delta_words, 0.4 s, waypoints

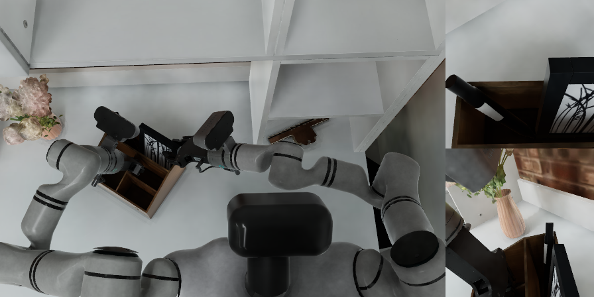R -117 1069 379, -75 59 30, 52 24 82, 36. L -220 1125 365, 18 94 29, 84 1 -54, 3. Camera 1219, 0 94 34, 100 0 0

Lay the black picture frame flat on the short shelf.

R right 1 down 1 away 3 tipaway 0 close 5 L right 0 close 3
